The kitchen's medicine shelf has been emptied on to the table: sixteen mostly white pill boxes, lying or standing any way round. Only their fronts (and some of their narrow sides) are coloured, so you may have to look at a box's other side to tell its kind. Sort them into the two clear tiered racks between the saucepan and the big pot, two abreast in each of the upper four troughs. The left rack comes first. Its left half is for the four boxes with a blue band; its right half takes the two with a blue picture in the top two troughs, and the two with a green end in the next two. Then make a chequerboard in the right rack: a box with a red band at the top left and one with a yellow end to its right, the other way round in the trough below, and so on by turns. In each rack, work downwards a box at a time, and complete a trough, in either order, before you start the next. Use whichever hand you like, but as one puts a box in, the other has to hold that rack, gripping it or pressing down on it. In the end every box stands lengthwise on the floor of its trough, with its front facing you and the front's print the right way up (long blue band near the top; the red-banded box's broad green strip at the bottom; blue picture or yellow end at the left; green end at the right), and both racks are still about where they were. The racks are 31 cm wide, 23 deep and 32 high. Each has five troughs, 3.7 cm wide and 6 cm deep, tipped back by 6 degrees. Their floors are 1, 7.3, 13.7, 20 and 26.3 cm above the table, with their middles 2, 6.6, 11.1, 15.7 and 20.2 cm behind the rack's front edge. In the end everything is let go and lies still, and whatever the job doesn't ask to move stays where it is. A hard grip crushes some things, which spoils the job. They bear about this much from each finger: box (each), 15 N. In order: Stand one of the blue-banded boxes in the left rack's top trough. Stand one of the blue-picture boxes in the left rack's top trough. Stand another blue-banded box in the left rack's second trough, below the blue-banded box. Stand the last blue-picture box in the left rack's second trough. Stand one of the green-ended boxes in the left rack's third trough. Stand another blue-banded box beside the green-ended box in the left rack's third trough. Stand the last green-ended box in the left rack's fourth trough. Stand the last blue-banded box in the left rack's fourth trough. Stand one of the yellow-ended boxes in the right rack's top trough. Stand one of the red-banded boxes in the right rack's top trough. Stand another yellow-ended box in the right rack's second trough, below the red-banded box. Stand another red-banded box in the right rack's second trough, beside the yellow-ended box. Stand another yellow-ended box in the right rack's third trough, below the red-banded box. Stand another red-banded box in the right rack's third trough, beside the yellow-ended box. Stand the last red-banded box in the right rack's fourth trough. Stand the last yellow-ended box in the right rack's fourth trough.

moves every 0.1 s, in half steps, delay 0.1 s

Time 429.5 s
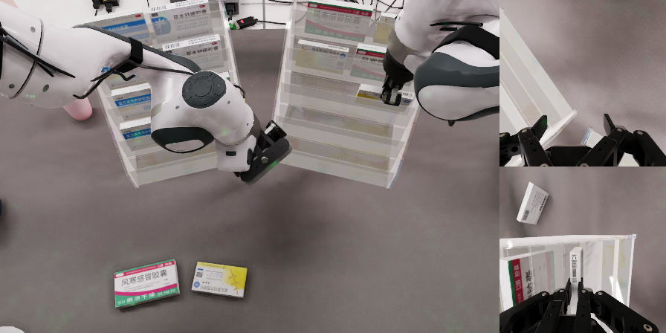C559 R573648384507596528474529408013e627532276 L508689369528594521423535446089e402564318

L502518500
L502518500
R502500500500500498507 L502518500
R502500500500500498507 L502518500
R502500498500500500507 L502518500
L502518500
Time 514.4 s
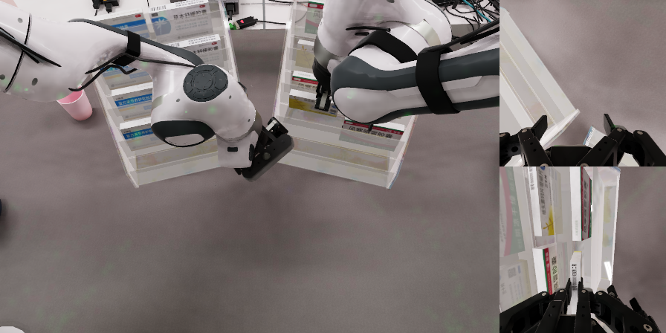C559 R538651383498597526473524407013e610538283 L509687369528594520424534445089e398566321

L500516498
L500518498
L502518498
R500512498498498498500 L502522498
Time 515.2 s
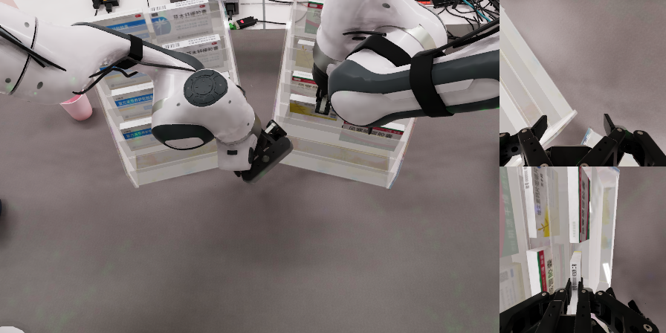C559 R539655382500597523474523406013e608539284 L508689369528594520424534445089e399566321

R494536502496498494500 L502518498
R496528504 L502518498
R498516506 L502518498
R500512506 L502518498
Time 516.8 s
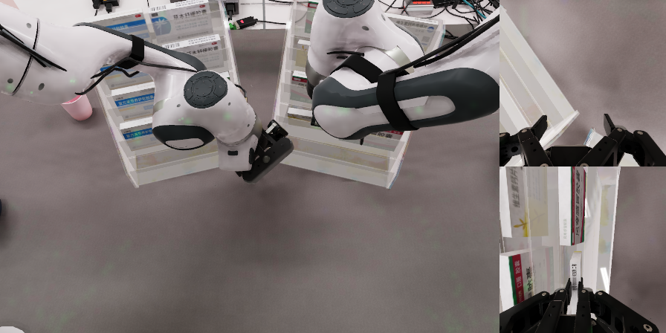C559 R538664382502598522476522405013e601543285 L509689369529593521424536446089e399567322

L496518494
L496518494
L496518494
R500500500500500500507 L496518494
R500500500500500500507 L496518494
R500500500500500500507 L496518494
L496518494
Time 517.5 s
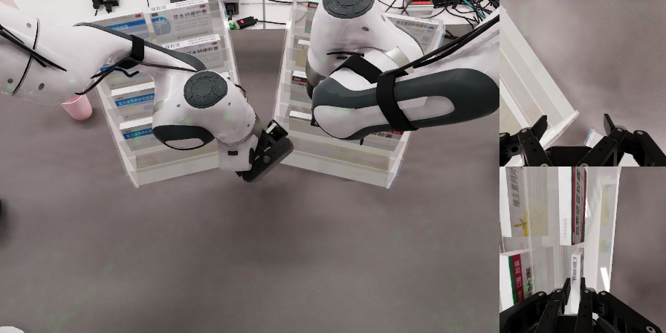C559 R538664382502598522476522405020e601543285 L509689369529593521424536446089e399567322

L496518494
L496518494
L496518494
L496518494
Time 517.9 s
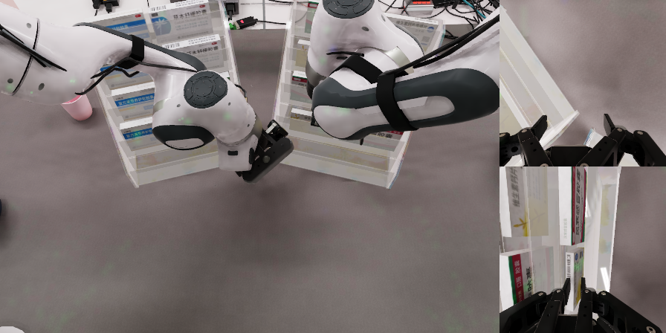C559 R538664382502598522476522405020e601543284 L509689369529593521424536446089e399567322

L496518494
L496518494
L496518494
L496518494
R500472492 L496518494
R502442484 L496518494
R502422476 L496518494
R514404462 L496518494
R528396452 L496518494
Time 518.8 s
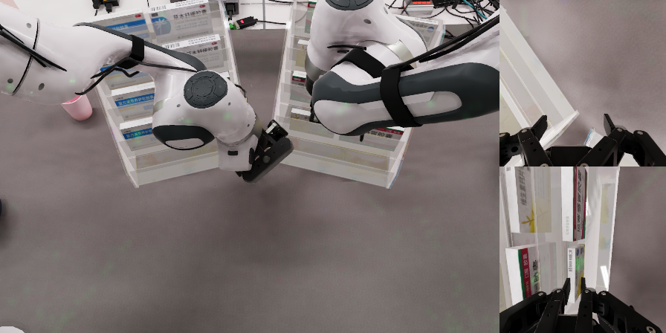C559 R536657381500598522476521405020e604540282 L509689369529593521424536446089e399567322

R536402450 L496518494
R546408442 L496518494
R552414436500504494500 L496518494
R554420436500504494500 L496518494
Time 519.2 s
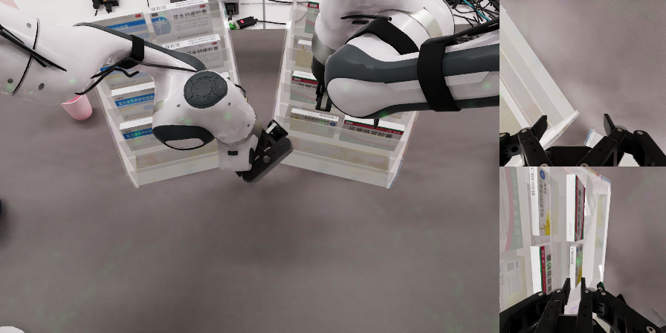C559 R538645377500598522477521405020e611536278 L509689369529593521424536446089e399567322

R544444450 L496518494
R536466464 L496518494
R530486478 L492488490
R526498486504504494500 L488458486
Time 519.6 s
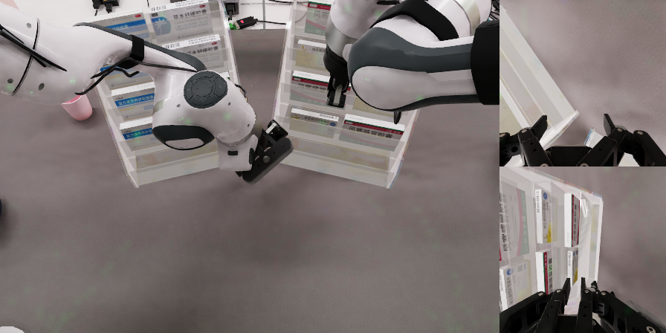C559 R542636371500598520477520405020e619533274 L509689369529593521424536446089e399567322

R522498490504504494500 L486444484
R520496490504502496500 L470430466
R516494490 L452424452
R512492492 L444436456498500506500
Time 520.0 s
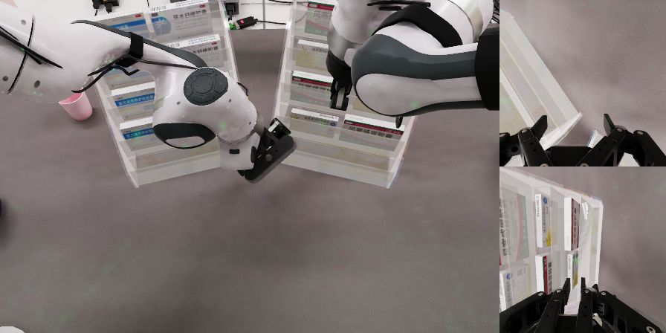C559 R543637370502598522476522405020e620532274 L511685367531593520425537446089e397565321

R508492494 L436440452500500508500
R504494496 L436446454500500508500
L440452454500498506500
L448460464
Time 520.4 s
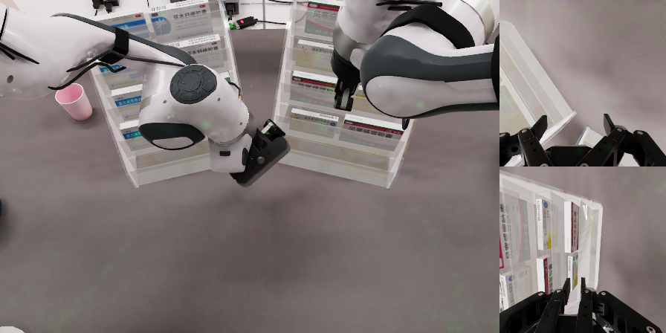C559 R545636369502597522476522405020e622532273 L506680361530594519424535446089e394559318

R498504502 L452462468
R498504504 L458464470
R498502504 L462464470
R498502504 L462466472
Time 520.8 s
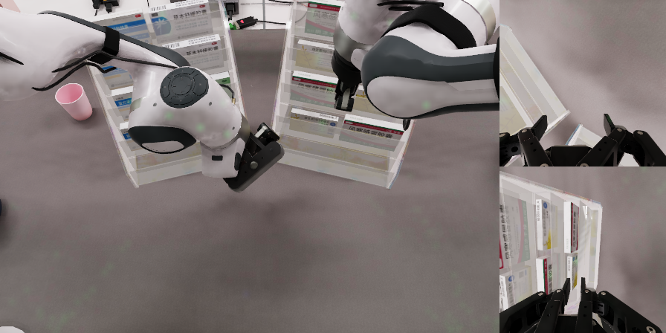C559 R545636369502598522476522405020e622532273 L503679358529594519423535446089e392556315

R498502504 L462466474
R498502504 L462466476
R498502504 L462464476
R498502504 L466466480
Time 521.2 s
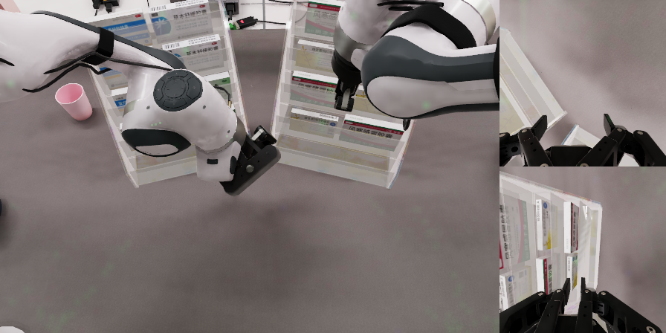C559 R545636369502598522476522405020e622532273 L501678356529594519423535446089e391554314

R498502504 L468470484
R498502504 L472472488
R498502504 L474474490
R498500504 L476474490
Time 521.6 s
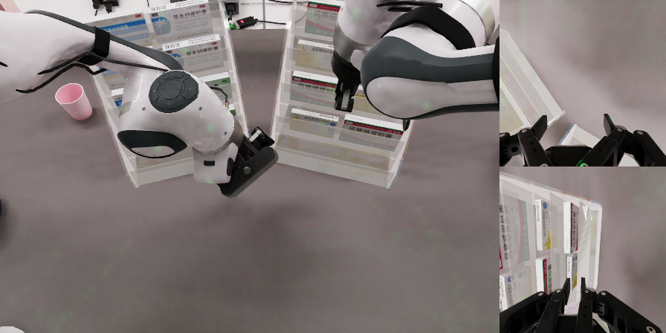C559 R545636369502598522476522405020e622532273 L500677355529594519423534446089e390552312

R498498504 L476474492
R496498504 L478474494
R498498504 L482478498
R498498504 L488484502
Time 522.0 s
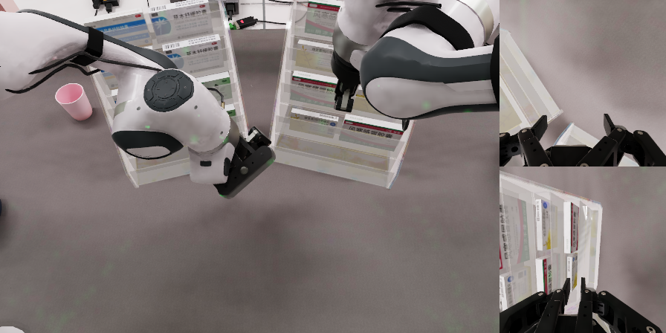C559 R544636369502598522476522405020e622532273 L498675353528594519424534444089e389550310

L496492502
L502498502
L506502502
L508504502
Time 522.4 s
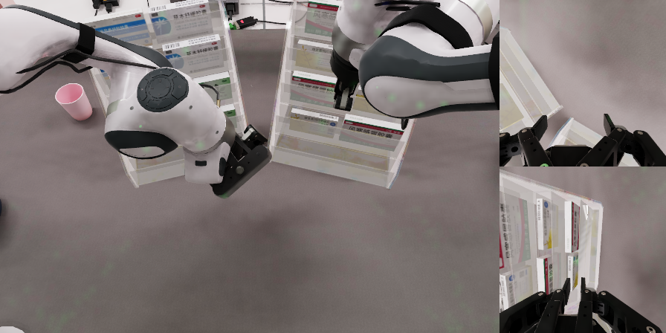C559 R544636370502597522476522405020e622532273 L496673353527594520424534445089e389548308

L508504502
L508504502
L508506502
L508506502
L508506502
L508504502
L506504504
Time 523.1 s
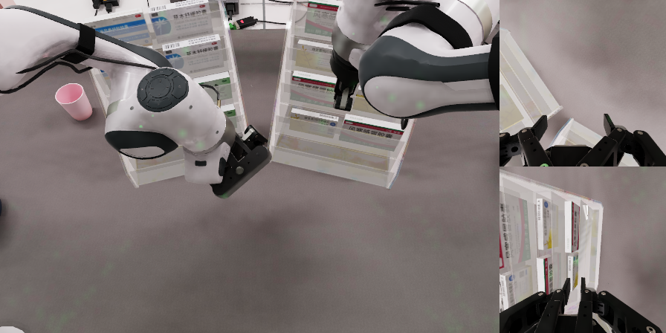C559 R544636370502597522476522405020e621532273 L497674353528594520424534445089e389548308

L506502504
L504502502
hold
hold
